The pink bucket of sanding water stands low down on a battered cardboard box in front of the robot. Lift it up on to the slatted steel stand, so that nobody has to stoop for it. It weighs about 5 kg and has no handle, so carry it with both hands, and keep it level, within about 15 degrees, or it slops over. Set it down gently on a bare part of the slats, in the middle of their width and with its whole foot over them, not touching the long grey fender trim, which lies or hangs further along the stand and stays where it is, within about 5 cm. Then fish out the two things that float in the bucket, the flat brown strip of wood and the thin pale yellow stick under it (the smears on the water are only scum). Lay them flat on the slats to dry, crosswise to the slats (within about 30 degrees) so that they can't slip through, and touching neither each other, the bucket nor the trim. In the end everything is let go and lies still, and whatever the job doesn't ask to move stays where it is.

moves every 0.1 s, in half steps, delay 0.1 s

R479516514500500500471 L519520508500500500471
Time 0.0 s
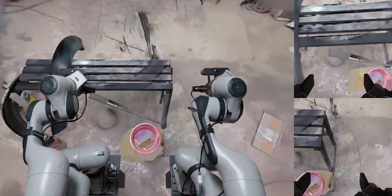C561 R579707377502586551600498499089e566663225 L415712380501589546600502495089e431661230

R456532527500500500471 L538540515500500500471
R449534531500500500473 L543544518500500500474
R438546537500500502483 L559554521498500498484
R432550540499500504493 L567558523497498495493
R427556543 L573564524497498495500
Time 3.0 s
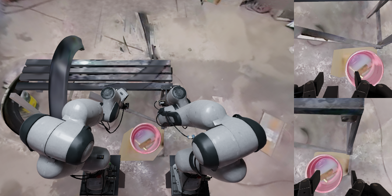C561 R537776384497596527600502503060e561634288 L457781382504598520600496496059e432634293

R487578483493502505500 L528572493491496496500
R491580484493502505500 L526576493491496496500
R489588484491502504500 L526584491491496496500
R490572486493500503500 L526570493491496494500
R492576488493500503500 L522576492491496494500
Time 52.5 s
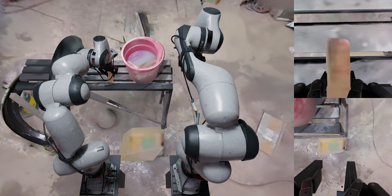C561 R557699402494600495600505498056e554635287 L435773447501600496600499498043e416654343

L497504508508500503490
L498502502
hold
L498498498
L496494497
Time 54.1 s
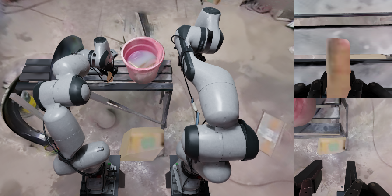C561 R557699402494600495600505498056e554635287 L435774448499600500600501498043e417653342

L502500502498500500521
L502500502498500500514
L502500502498500500505
hold
hold
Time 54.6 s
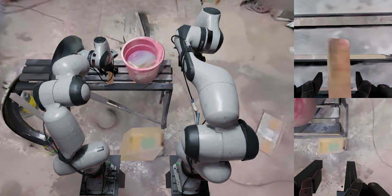C561 R557699402494600495600505498056e554635287 L435773448499600500600501498063e417653342

hold
hold
hold
L502504500
L502506500
L502478500
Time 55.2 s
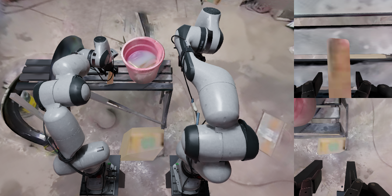C561 R557699402494600495600505498056e554635287 L435773448498600499600502498063e417653342

L502452500
L501410492
L504376480
L504352458
L501342439
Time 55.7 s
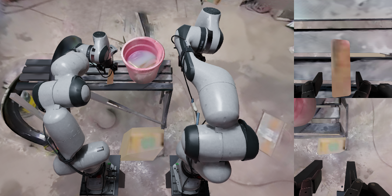C561 R557699402494600495600505498056e554635287 L435763448497600499600502499063e418650339

L497342426503500496500
L495348418503496496500
L496356414500484498500
L500364413500474498500
L520372424500462498500
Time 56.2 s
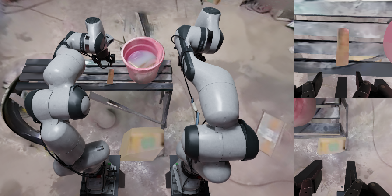C561 R557699402494600495600505498056e554635287 L435733439498600499600502505063e423641323

L540380438502454498500
L562406463502454498500
L578428484503458496500
L584450499501462496500
L589472514499462494500
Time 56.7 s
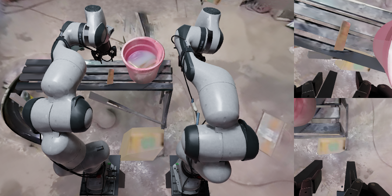C561 R557699402494600495600505498056e554635287 L441713431497600500596503529063e427637312

L591484527499462494500
L591494537499464496500
L590500543498466498500
L587502549498466498500
L584500550500466500500
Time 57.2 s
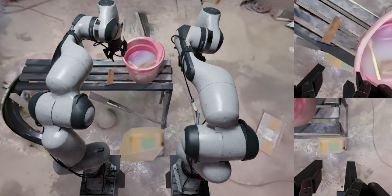C561 R557699402494600495600505498056e554635287 L458708433499600499586501550063e429638317

L586498552500468500500
L584498550500472500500
L580498549500476498500
L565498545500482498500
L554498540500488498500
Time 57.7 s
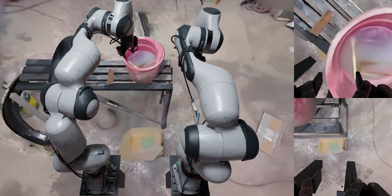C561 R557699402494600495600505498056e554635287 L476708440499600499574502567063e431644330

L542496536502492500500
L537496531502494500500
L532496526
L526496523
L522496522
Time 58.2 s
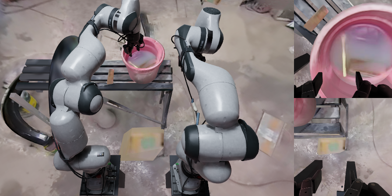C561 R557699402494600495600505498056e554635287 L483708443499600498570502571063e433649336

L520498522
L520498522502498498500
L521498520
L515498517
L507498516
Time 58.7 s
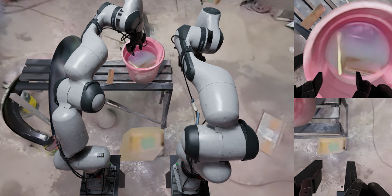C561 R557699402494600495600505498056e554635287 L487708445500600498570502572063e435651339

L504498513
L502498513
L500498510
L500498510
L502498509
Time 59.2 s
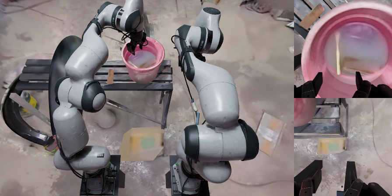C561 R557699402494600495600505498056e554635287 L488708446500600498569501572063e435652340

L503500507
L504500503
hold
hold
hold
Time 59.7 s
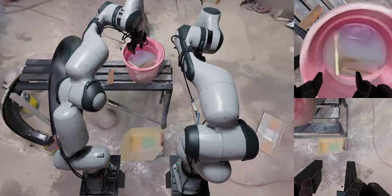C561 R557699402494600495600505498056e554635287 L488707447500600499569501572063e435653341

hold
L496530501495500505469
L496560501490498510469
L498568500488498512473
L500582500481498517482
L498588500476498520492
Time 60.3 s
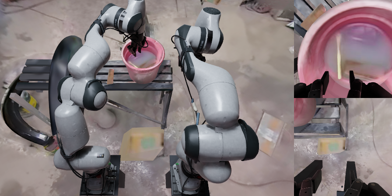C561 R557699402495600495600505498056e554635287 L487714446495600495569508572037e437655344

L498578502478498520500
L497582504481498517500
L496580501485498514500
L492572499488498510500
L490556498492500509500
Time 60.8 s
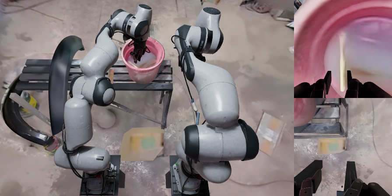C561 R557699402495600495600505498056e554635287 L487731445483597481566525571032e442666353

L489542496495500505500
L489532494
L491526494
L491526494
L491524494
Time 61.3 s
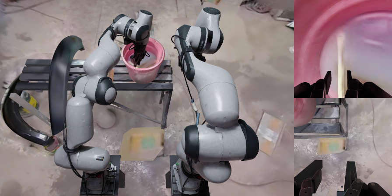C561 R557699402495600495600505498056e554635287 L485739444481596477565530570032e443669355

L491524494
L489522494
L489520494
L487518494
L489510494
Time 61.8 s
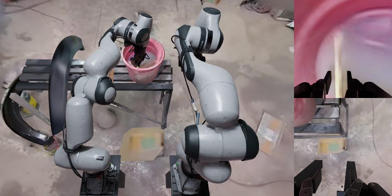C561 R557699402495600495600505498056e554635287 L485744444481595477565530570032e442669356

L489510492
L489510492
L489510492
L489510492
L489508492
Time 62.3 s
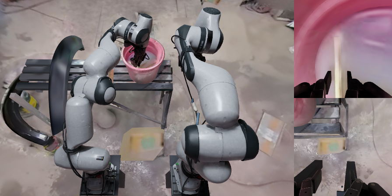C561 R557699402495600495600505498056e554635287 L485744444481596478565529570032e442669355

L489508492
L492508488
L496508487
L501508486
L502508488
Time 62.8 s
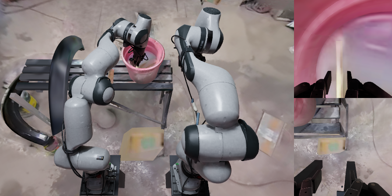C561 R557699402495600495600505498056e554635287 L483744444480596480565528571032e441666354

L504508491
L505508493
L505508495
L505508495
L505508495496502497467
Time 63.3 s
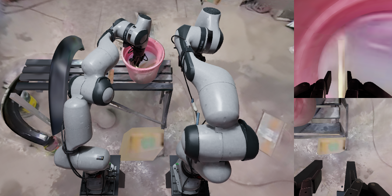C561 R557699402495600495600505498056e554635287 L483744444480596480565528571032e440666353

L505508497496502497467
L505508497496500497471
L504506499498502500480
L504504499498502500488
L504504499498502500488
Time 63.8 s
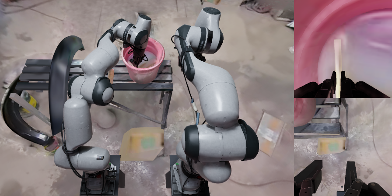C561 R557699402495600495600505498056e554635287 L483744443480596480565528571012e440665353

L504504499498502500488
L504504499
L504504499
L504504499
L504504499
L504504499
L504504499
L508480503
L511454508
L516412513
L520372522
L508346524501506496490
L494342523503510494490
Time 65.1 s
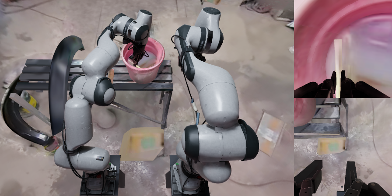C561 R557699402495600495600505498056e554635287 L484733443480596479565529570012e442666353

L457370512503520492490
L453416510503518494490e488482490
L421432496503524494490
L410454479503528494490
L402464468503532492490
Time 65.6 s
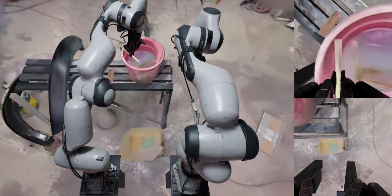C561 R557699402495600495600505498056e554635287 L478715445481597483572525565012e442664351

L400472459505534493490
L426480460505526495490
L431486457505526495490
L433490457507530495490
L424490458507534493490
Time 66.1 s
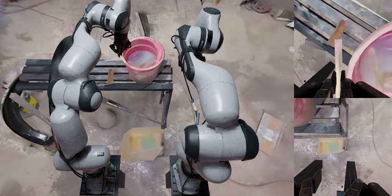C561 R557699402495600495600505498056e554635287 L460711441484598488584520551011e431649337

L441488465507528495490
L437484464507528493490
L437484466507532493490
L427484464508534491490
L444482473507528493490
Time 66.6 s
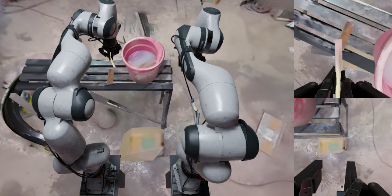C561 R557699402495600495600505498056e554635287 L447712436487599492591515539012e427642325

L440488475507528493490
L439496479507532493490
L431502479506536491490
L450498487505528493490
L454512496505528493490
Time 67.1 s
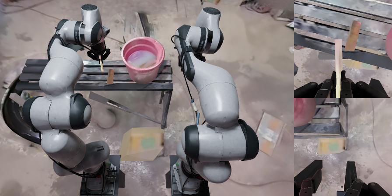C561 R557699402495600495600505498056e554635287 L430714430492600496597509522012e426637314

L462528507505530493490
L459542513506534491490
L473532513503528492490
L483538523503524494490
L495546536503522494490
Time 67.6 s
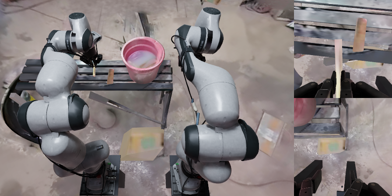C561 R557699402495600495600505498056e554635287 L420722429496600497599504509012e425637312

L503562547503522494490
L508550544503518494490
L509556550503514496490
L510558555502510498490
L511564561502510500490
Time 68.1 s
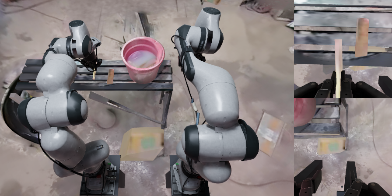C561 R557699402495600495600505498056e554635287 L417735433499600498600501502012e422638317

L510550555502510500490
L508554556502510502490
L507558560501510504490
L508566567503508505490
L509550563503508505490
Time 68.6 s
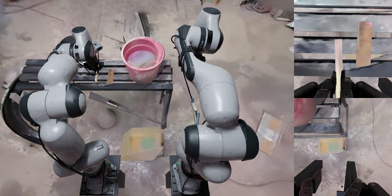C561 R557699402495600495600505498056e554635287 L417749437501600498600499501012e419642324

L511554561503506505490
L509556561501504506490
L510556559501504506490
L512554557503504505490
L511546553503504505490
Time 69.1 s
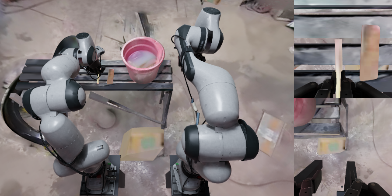C561 R557699402495600495600505498056e554635287 L417762441501600498600499499012e416646332

L509536549503504505490
L510524545503504507490
L510516543503504507490e508522534
L511510541503504507490
L513508539503504505490
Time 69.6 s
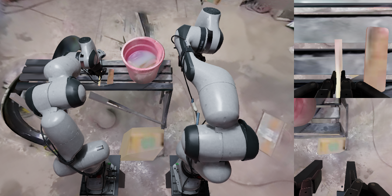C561 R557699402495600495600505498056e554635287 L417771443501600498600499499012e414649337

L515508539
L514508537
L514508537
L514504537
L516498535
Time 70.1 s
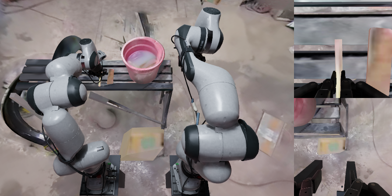C561 R557699402495600495600505498056e554635287 L416773443501600498600499499012e415650338

L516496533
L516496533
L516496533
L516496533
L512496533
L505496525
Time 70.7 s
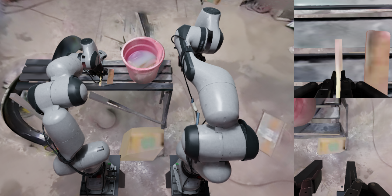C561 R557699402495600495600505498056e554635287 L417774445500600499600500499012e415651339

L499496516
L495496505
L494496497
L497496493
L498496491
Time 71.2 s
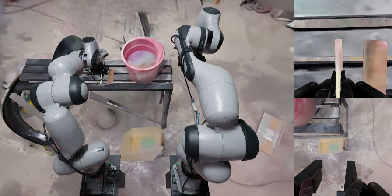C561 R557699402495600495600505498056e554635287 L418774449499600500600501498012e415653341

L499496494
L499496494
L499496494
L499496496
L499496496
L499496496
L499496496
L501496496
L501498496
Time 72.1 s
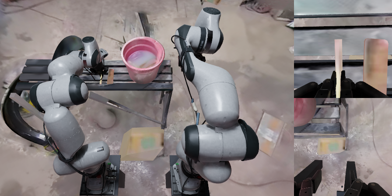C561 R557699402495600495600505498056e554635287 L418774448499600499600501498012e415653341

hold
hold
L503500496
hold
hold
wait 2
